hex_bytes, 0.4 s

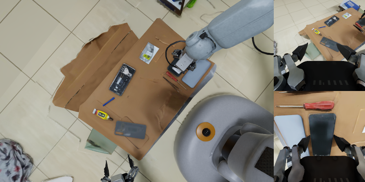R 225 955 199, 0 100 -1, -76 1 65, 77. L -83 804 -233, -23 68 69, 95 0 32, 92. Camera 966, 0 100 6, 100 0 0

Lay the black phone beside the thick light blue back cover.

8007FB7F98008008000A4800800800800800800000
